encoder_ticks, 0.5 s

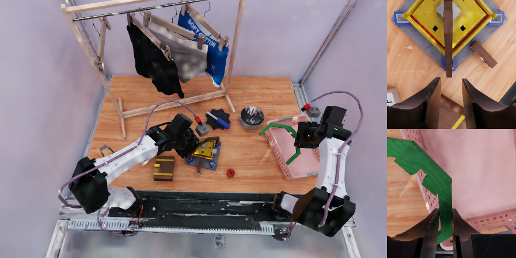R joints -24 67 63 -56 -14 -20, 247 -384 168, 52 2 -85, 0 -100 -3, 14. L joints -43 77 57 -36 8 10, 224 72 126, 31 -49 -81, -83 -56 2, 26. Camera -165 40 956, 51 2 -86, 2 -100 -1
1779,2816,2762,1410,1894,1821,14,1556,2925,2702,1642,2139,2164,26

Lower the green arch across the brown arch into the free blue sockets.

1891,2686,2669,1508,1767,1712,0,1537,3088,3027,1400,2234,1976,26
